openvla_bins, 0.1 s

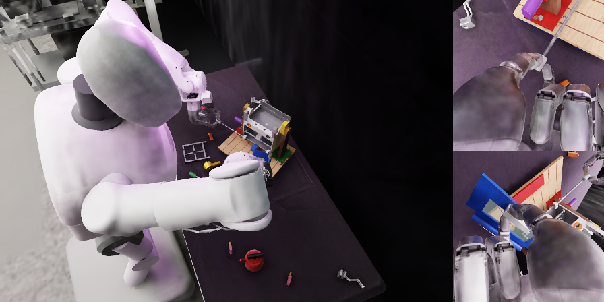R 91 76 1092, -28 17 94, -92 -33 -21, 8, tips -44 -86 191, -43 -101 191, -27 -77 96, -7 -80 91, 11 -88 81. L -37 -127 1271, 84 40 37, -50 83 25, 6, tips -43 88 188, -44 103 189, -27 77 97, -6 80 92, 12 87 83. Camera 1063, -1 -56 -83

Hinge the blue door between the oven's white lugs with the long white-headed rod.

127 121 129 141 128 150 0 128 128 128 128 128 128 128 128 128 128 128 128 128 128 128 128 128 128 128 128 128 0 128 128 128 128 128 128 128 128 128 128 128 128 128 128 128
